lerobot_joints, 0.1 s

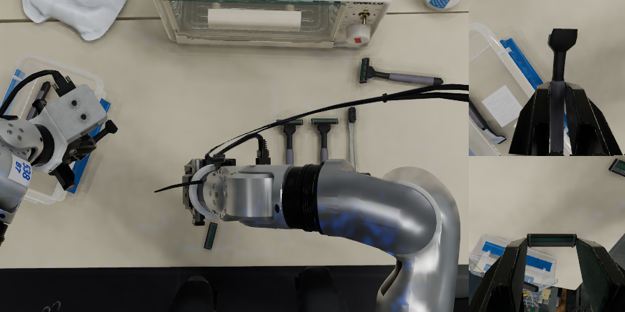R joints -126 -28 100 -8 -78 -43 0, 239 77 94, 18 38 -91, -98 1 -19, 38. L joints -103 86 -93 2 -54 45 -51, 300 217 95, 20 -31 -93, -83 -55 1, 11. Camera 150 -6 842, 17 4 -99, -2 -100 -4
{"right_j1.pos": -125.6, "right_j2.pos": -28.3, "right_j3.pos": 100.0, "right_j4.pos": -7.6, "right_j5.pos": -78.1, "right_j6.pos": -43.4, "right_j7.pos": 0.1, "right_grip.pos": 46, "left_j1.pos": -103.2, "left_j2.pos": 85.6, "left_j3.pos": -93.4, "left_j4.pos": 2.1, "left_j5.pos": -53.8, "left_j6.pos": 45.4, "left_j7.pos": -50.6, "left_grip.pos": 13}

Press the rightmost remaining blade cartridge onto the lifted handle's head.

{"right_j1.pos": -126.6, "right_j2.pos": -31.3, "right_j3.pos": 98.7, "right_j4.pos": -8.6, "right_j5.pos": -85.0, "right_j6.pos": -39.7, "right_j7.pos": -3.8, "right_grip.pos": 0, "left_j1.pos": -103.6, "left_j2.pos": 88.6, "left_j3.pos": -92.5, "left_j4.pos": -6.0, "left_j5.pos": -51.5, "left_j6.pos": 36.9, "left_j7.pos": -51.8, "left_grip.pos": 0}
